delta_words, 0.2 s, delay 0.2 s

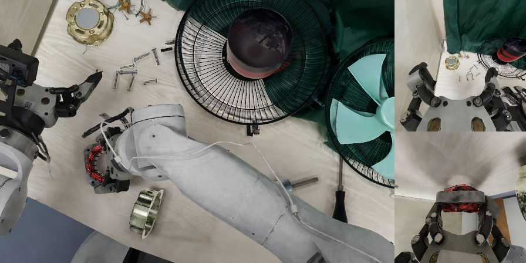R -174 887 79, -49 87 -5, 17 4 -98, 89. L -214 721 232, 31 31 90, 94 0 -33, 120. Camera 926, 0 99 16, 100 0 0

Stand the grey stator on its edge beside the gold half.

R right 6 up 37 away 7 tipaway 18 ccw 16 tipright 7 close 41 L right 0 tipaway 0
